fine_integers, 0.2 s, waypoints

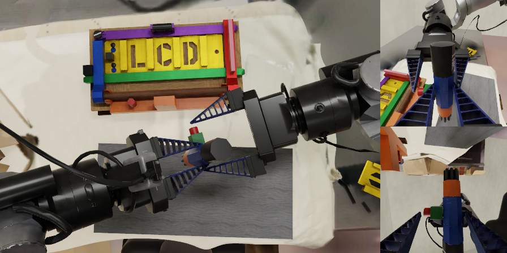R 328 -35 183, -27 93 -24, -96 -27 0, 80. L 309 -29 201, 29 -91 -30, -95 -31 0, 32. Camera 304 1 749, 10 -3 -100, 0 -100 3
32753,-3456,18320,-16140,12212,12601,7953,30918,-2895,20130,16937,-12351,12396,3216

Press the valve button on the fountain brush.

32542,-3338,18127,-16138,12227,12608,3816,30921,-2844,20030,16931,-12348,12406,0
